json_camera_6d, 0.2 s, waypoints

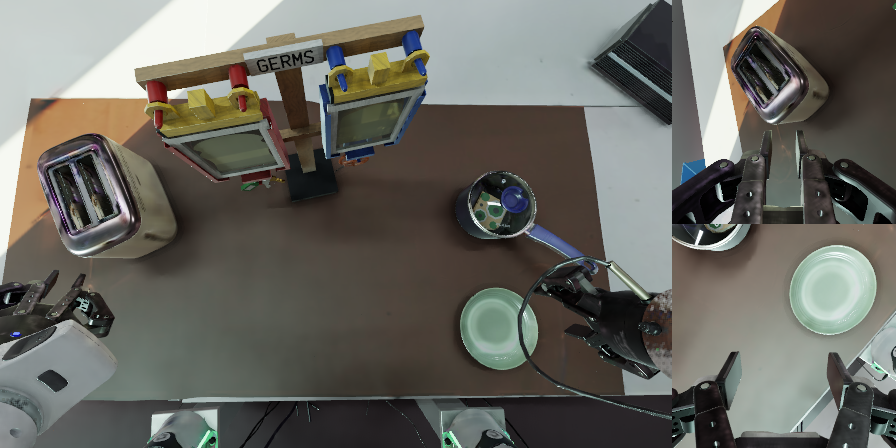R 334 129 427, 4 14 99, 56 82 -14, 68. L -364 79 379, -43 -36 83, 79 30 53, 24. Camera 763, 2 -15 -99
{"right": {"position": [0.334, 0.129, 0.427], "rotation": [0.829, -0.558, 0.042, 0.558, 0.818, -0.142], "gripper": 0.068}, "left": {"position": [-0.364, 0.079, 0.379], "rotation": [0.437, -0.885, -0.158, 0.792, 0.296, 0.533], "gripper": 0.024}}

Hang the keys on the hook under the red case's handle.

{"right": {"position": [0.334, 0.148, 0.428], "rotation": [0.825, -0.556, 0.100, 0.565, 0.817, -0.114], "gripper": 0.068}, "left": {"position": [-0.364, 0.079, 0.379], "rotation": [0.437, -0.886, -0.158, 0.793, 0.296, 0.533], "gripper": 0.024}}
